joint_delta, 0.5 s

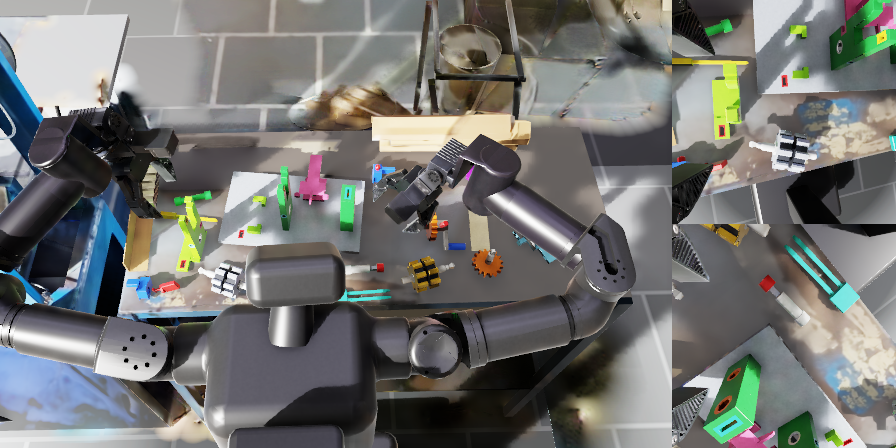R joints 57 -101 -67 -126 -14 -5 71, 380 -202 160, 14 35 -93, 64 68 35, 89. L joints -113 77 -86 -119 23 36 -97, 378 285 239, -4 -28 -96, -98 18 -2, 91. Camera -323 -65 1276, 52 -1 -85, -2 -100 0

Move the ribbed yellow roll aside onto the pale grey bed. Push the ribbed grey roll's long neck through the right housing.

R522639526470504477491502 L463466509368484626492501
